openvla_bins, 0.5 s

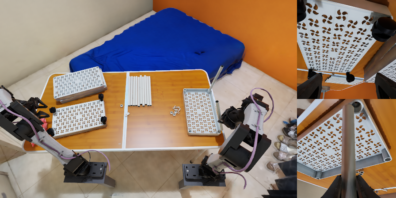R 388 113 875, -28 26 92, -59 71 -38, 15. L -572 68 908, 44 26 86, -47 -75 47, 61. Camera 947, -1 -53 -85

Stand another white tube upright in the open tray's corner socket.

128 128 128 128 127 129 0 128 128 128 128 128 128 175
